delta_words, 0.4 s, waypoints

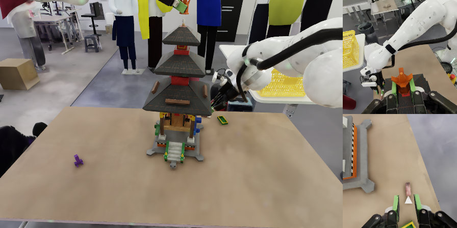R 213 520 795, -57 81 12, 22 1 98, 30. L 33 58 628, 86 49 -11, -13 2 -99, 23. Camera 577, 1 57 82, 100 -2 0

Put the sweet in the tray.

R left 2 down 2 away 1 tipaway 0 open 1 L left 1 down 1 tipaway 0 close 23
